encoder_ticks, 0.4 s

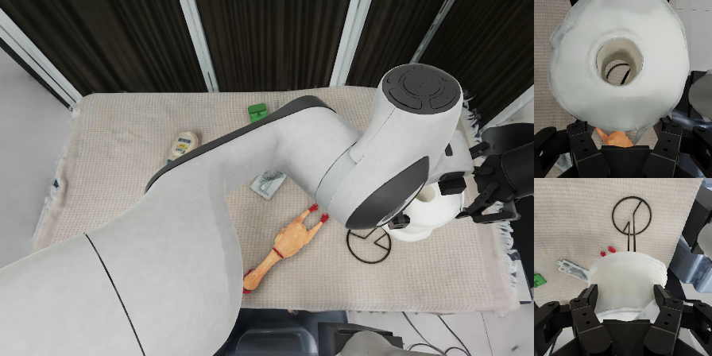R joints 2 -32 -29 -141 12 99 15, 328 -335 345, -2 50 -87, -100 -8 -2, 63. L joints -34 -6 -19 -122 -13 126 -6, 314 -219 340, 0 -23 -97, -100 -8 2, 63. Camera 118 -14 888, 40 4 -92, 4 -100 -3
2072,1681,1713,442,2184,3175,2224,63,1658,1977,1835,661,1903,3482,1978,63

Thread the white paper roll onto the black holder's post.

2057,1648,1715,390,2167,3186,2224,63,1647,1981,1818,629,1904,3542,1959,63
